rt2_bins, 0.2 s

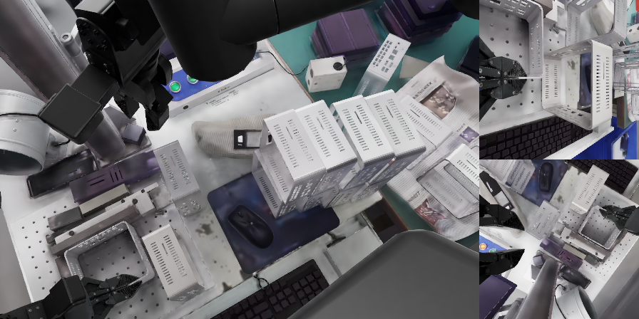R 480 51 315, 14 13 -98, 85 50 18, 33. L 298 220 36, 0 -71 -71, -100 0 0, 3. Camera 157 50 811, 33 -19 -93, -49 -87 0

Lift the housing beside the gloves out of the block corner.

0 128 128 128 128 128 128 174 125 125 136 128 128 128 255
